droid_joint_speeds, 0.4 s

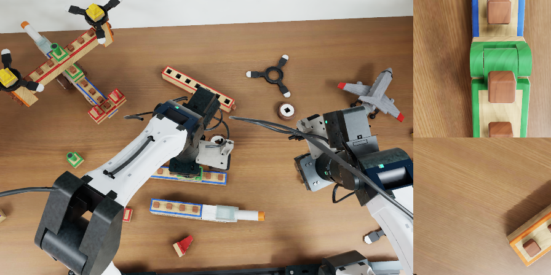R joints 10 63 57 -62 -3 -10, 235 -199 193, 34 12 -93, 37 -93 2, 55. L joints -34 104 75 -60 0 66, 274 63 100, 1 -2 -100, -99 15 -2, 54. Camera 30 27 893, 36 -1 -93, -5 -100 -1

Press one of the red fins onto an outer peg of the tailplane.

[0.00, 0.00, 0.00, 0.00, 0.00, 0.00, 0.42, -0.33, -0.46, -0.47, -0.04, 0.01, -0.59, 0.42]
